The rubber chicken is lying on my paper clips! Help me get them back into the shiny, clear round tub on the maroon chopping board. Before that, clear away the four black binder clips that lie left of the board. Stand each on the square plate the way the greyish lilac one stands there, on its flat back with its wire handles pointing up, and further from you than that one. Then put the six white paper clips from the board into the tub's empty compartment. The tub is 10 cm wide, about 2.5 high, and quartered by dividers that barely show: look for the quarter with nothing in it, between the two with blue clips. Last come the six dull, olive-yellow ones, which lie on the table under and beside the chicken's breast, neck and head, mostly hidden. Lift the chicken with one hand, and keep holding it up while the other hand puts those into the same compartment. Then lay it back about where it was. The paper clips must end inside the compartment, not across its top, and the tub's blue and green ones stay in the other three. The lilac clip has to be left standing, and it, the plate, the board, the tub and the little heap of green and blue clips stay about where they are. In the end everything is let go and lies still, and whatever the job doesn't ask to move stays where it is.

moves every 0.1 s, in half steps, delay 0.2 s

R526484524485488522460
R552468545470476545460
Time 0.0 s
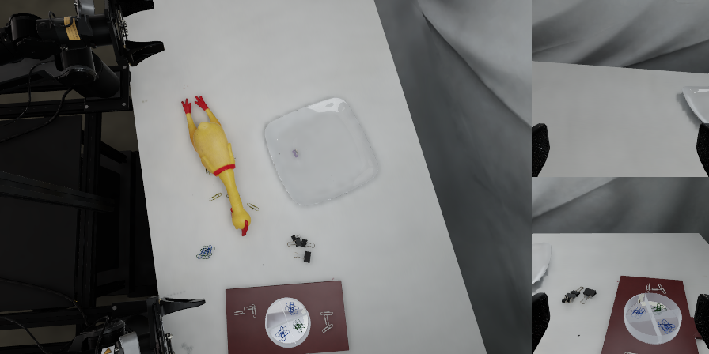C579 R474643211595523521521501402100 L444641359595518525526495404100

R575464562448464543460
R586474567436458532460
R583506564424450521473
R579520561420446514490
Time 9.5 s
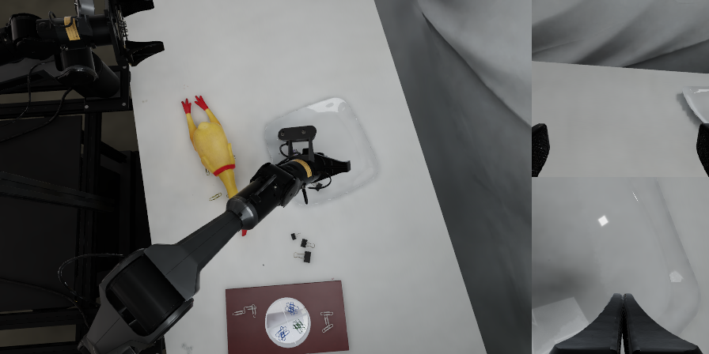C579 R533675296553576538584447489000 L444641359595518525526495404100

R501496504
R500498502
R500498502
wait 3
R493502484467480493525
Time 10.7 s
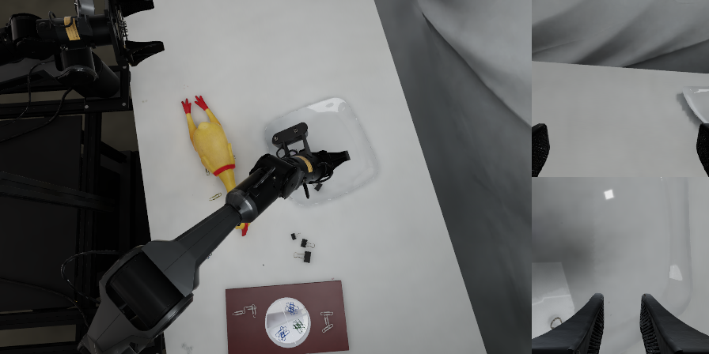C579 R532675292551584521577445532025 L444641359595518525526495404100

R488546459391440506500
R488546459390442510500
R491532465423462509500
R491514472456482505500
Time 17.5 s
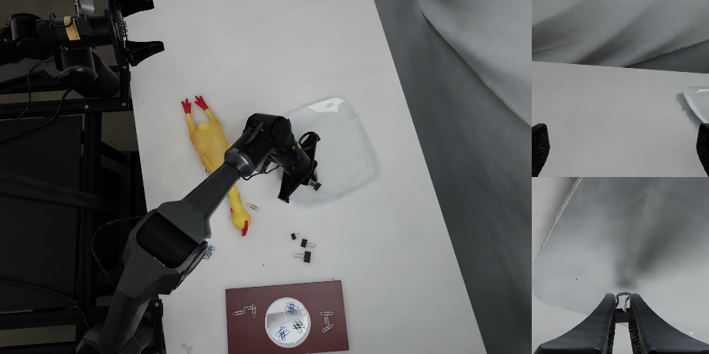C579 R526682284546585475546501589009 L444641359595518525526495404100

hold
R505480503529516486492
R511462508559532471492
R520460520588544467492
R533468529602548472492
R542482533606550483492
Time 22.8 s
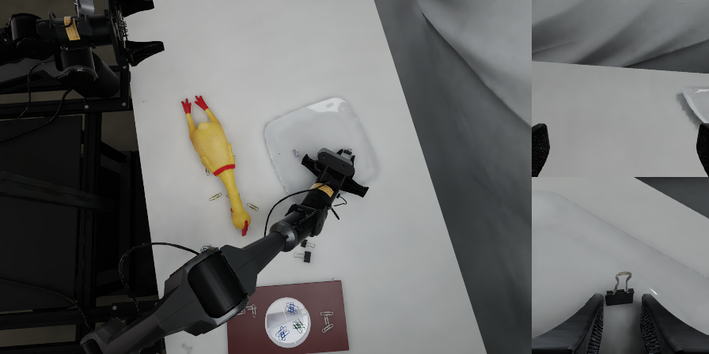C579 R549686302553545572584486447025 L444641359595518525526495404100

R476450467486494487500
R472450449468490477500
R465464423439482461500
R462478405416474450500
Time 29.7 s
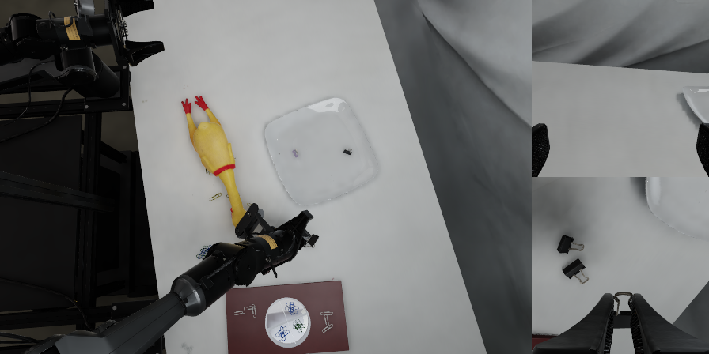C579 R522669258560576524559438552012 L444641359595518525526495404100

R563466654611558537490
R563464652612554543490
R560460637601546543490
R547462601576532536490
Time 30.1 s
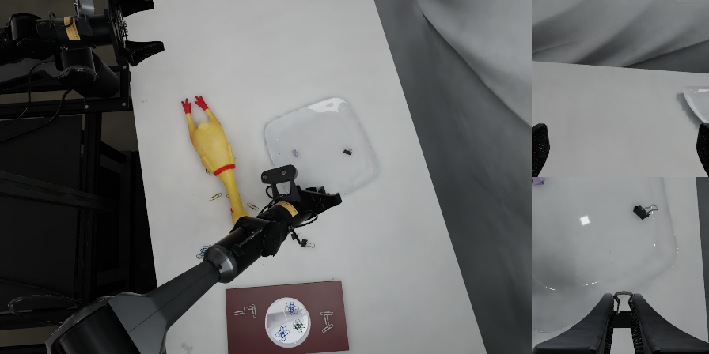C579 R530670283558567547579440489012 L444641359595518525526495404100

R546460605576528540490
R550470614579526545490
R554478627586526550490
R542500594562518535490
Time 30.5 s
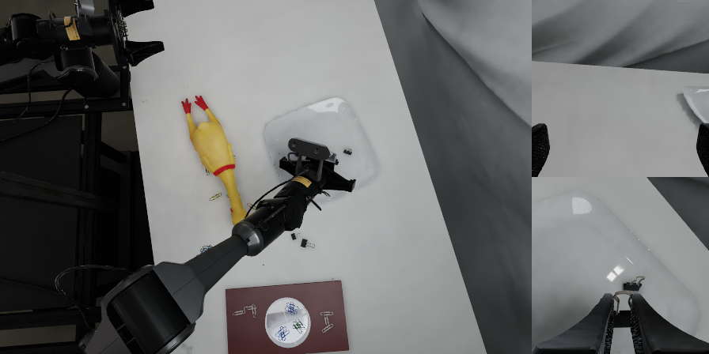C579 R537670302552556565585475453012 L444641359595518525526495404100

R533516560537512520490
R525520530518506504490
R523518515509504496490
R521506508506502493490
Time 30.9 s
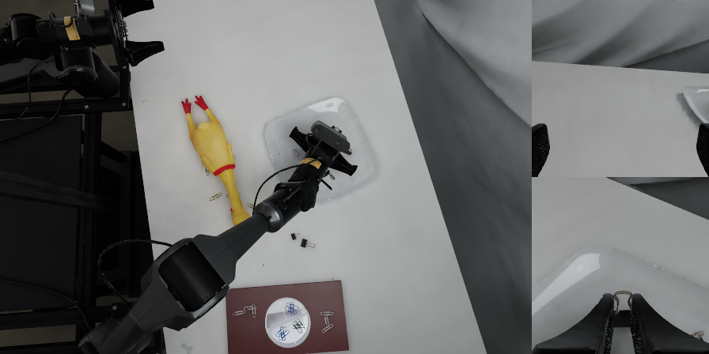C579 R540678315548548574582505443012 L444641359595518525526495404100

R521498506504502491490
R516496501502502492490
R515496497499504494490
R513496495497504495490
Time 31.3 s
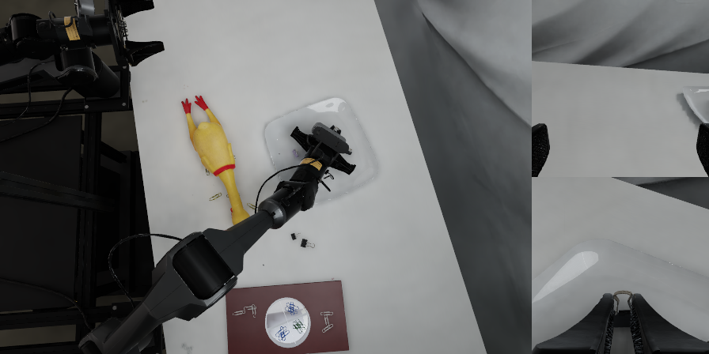C579 R541681316549544576582506443012 L444641359595518525526495404100

R514494493495502497490
R512494492495502497490
R512496492495502497490
R512496492
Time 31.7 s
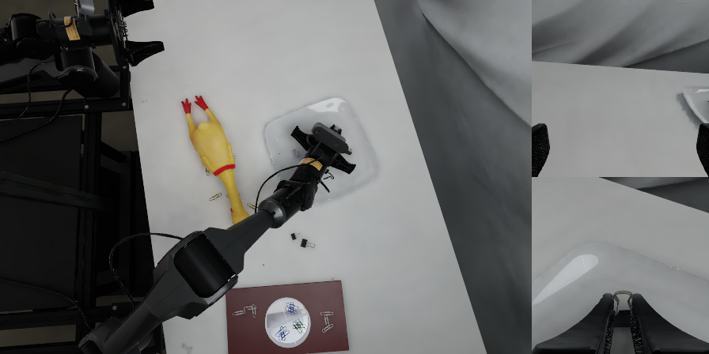C579 R541681317549543576582505444012 L444641359595518525526495404100

R512496492
R507496495
R505496497
R503496496
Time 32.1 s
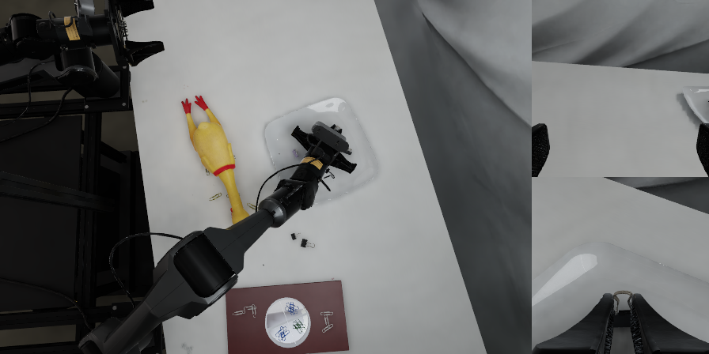C579 R542681317549544575582504443012 L444641359595518525526495404100

R503498496
R503498496
R502498498
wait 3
R500498498502502500514
R500498498502502500513
R500498498502500500510
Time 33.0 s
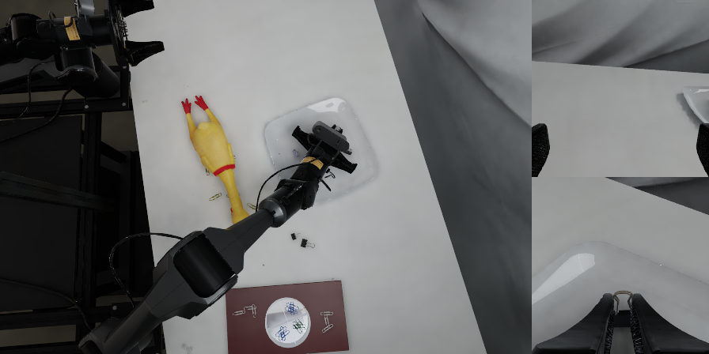C579 R542681316550545574582503443014 L444641359595518525526495404100

R500494502
R497492505
R496494507
R490478498
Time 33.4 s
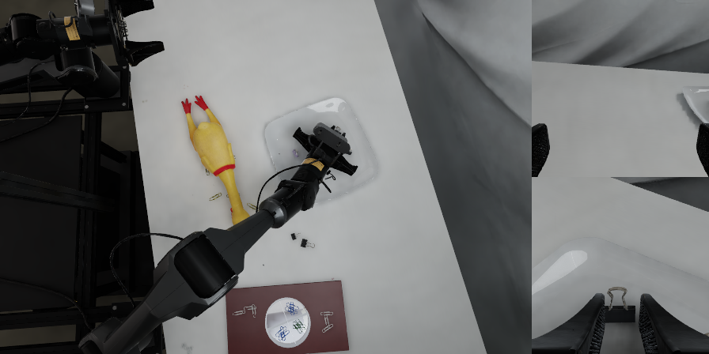C579 R543682315551546573581503442023 L444641359595518525526495404100

R484464489
R477468461494512509500
R478474438486524518500
R473492403473544531511
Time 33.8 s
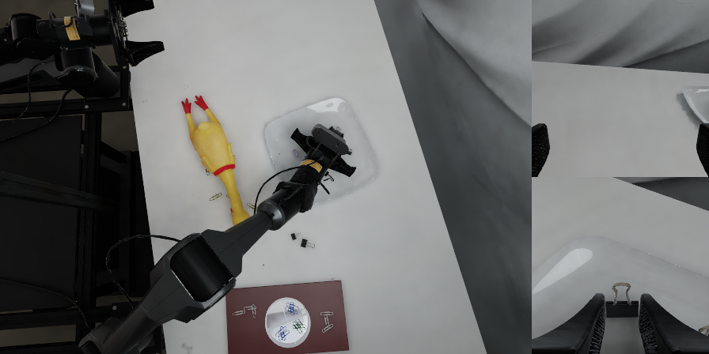C579 R540679313550546573581504442024 L444641359595518525526495404100

R467508379467558542511
R459508359467570552506
R453502352468574557500
R450498345473578564500
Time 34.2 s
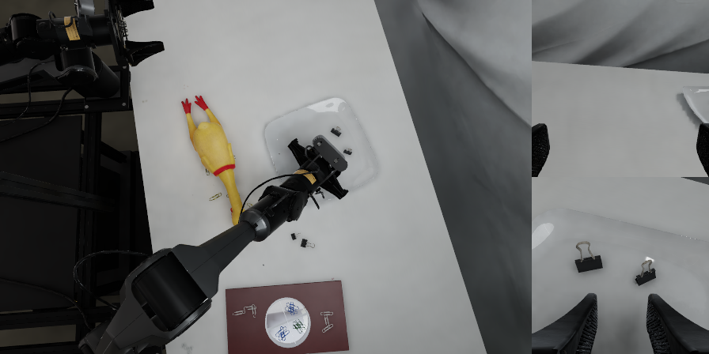C579 R537678294557567548560506421034 L444641359595518525526495404100

R446496344478578569500
R446504354483574572500
R453508362488572571500
R459514390491560564500
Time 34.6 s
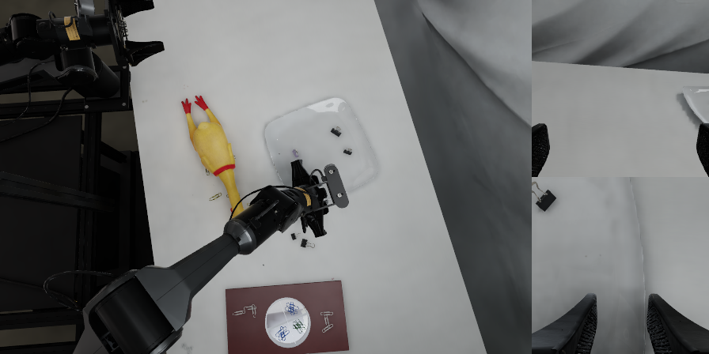C579 R528678270541590515518508402034 L444641359595518525526495404100

R465518411494552558500
R468530428497546556500
R468540434499542557500
R476528456500528541500
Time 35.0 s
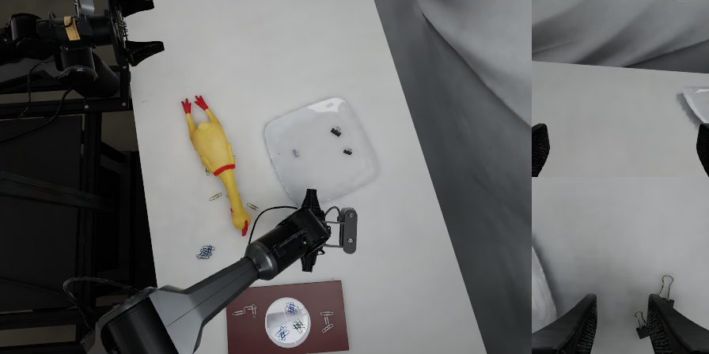C579 R524680253513599502485504401034 L444641359595518525526495404100

R484514478500516522500
R491502496500506510500
R495498503
R495500505
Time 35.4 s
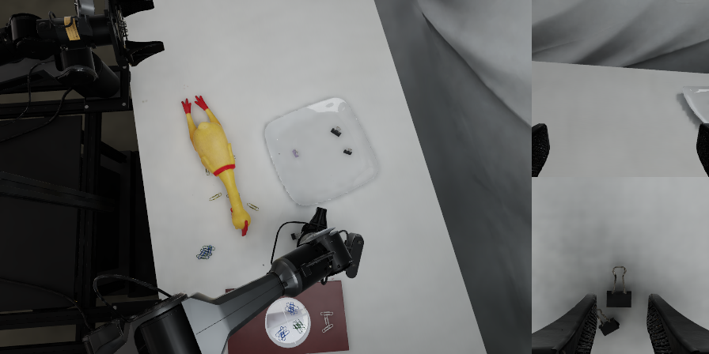C579 R522684247498600502472501404034 L444641359595518525526495404100

R495500505
R495500503
hold
hold
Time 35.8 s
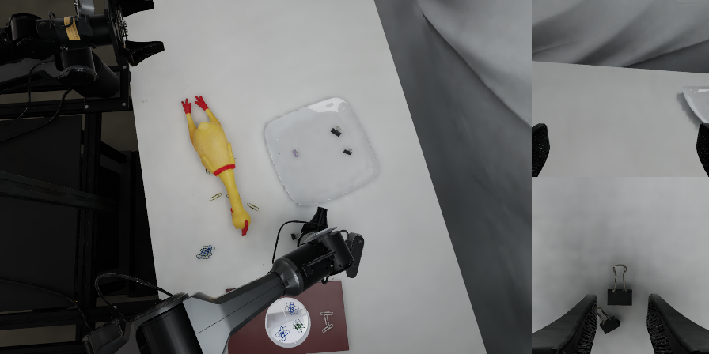C579 R521684247496600502471501404034 L444641359595518525526495404100

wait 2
R497510505
R494518509
R494524507
R495528505
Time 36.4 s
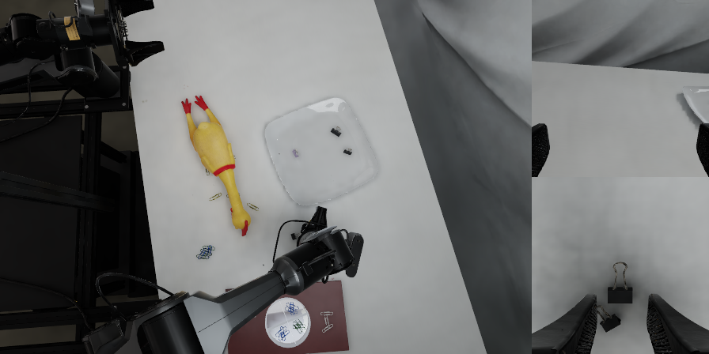C579 R521684248495600501471500404034 L444641359595518525526495404100

R498530502
R500528500
R500520500
R500512500
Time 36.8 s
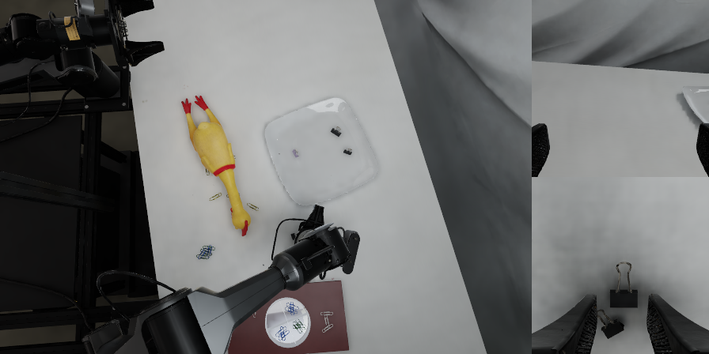C579 R520688248495600501471500404034 L444641359595518525526495404100

R500508500
R500508500
R500506500
hold
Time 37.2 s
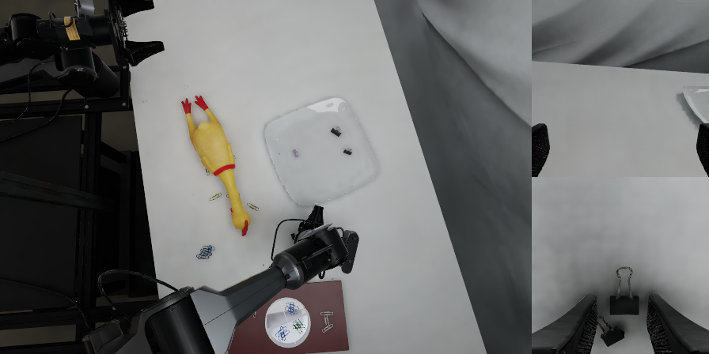C579 R520689248495600501471500404034 L444641359595518525526495404100

R498502498500498498466
R498502498500498498466
R498502498500498500481
R498502498498500502484
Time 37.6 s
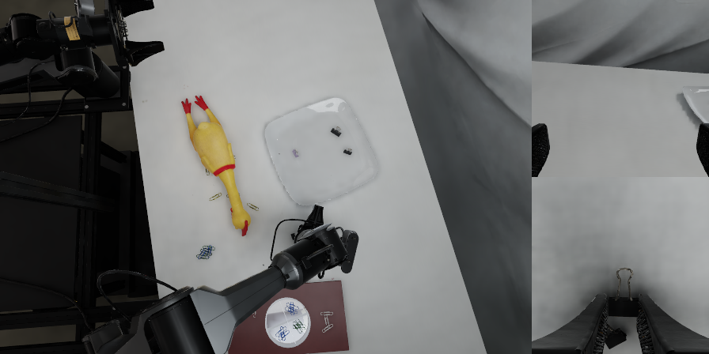C579 R520689249496600502471501404018 L444641359595518525526495404100

R498502498498500502484
R498502498500500502484
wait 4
R505480503500514500490
R509456504500528500490
R522458511500568498490
R535464517503598496490
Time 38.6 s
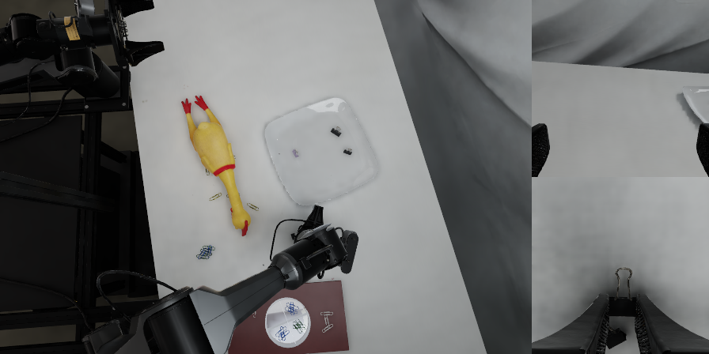C579 R520689249495600502467500406018 L444641359595518525526495404100

R542476523503620495490
R540488523505626497490
R539498520504628499490
R537504520504628501490
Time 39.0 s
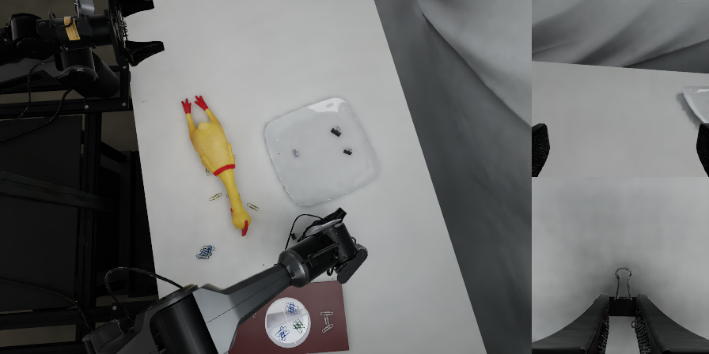C579 R526686251499600504420501440018 L444641359595518525526495404100

R525510515504592501490
R514512511504556501490
R507504507502522500490
R507498507502510498490
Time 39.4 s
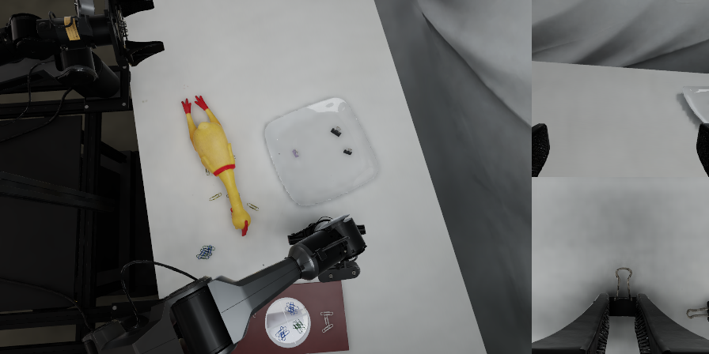C579 R530689253500600504400500492018 L444641359595518525526495404100

R505498505
R503498505
R503498505
R503498505
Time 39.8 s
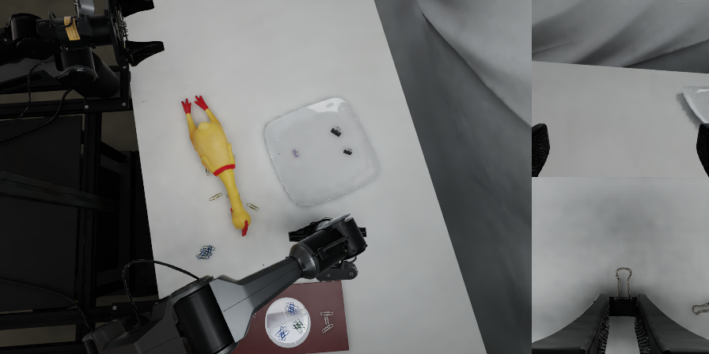C579 R531689253501600504400501495018 L444641359595518525526495404100

R503498505
R502498502
hold
hold
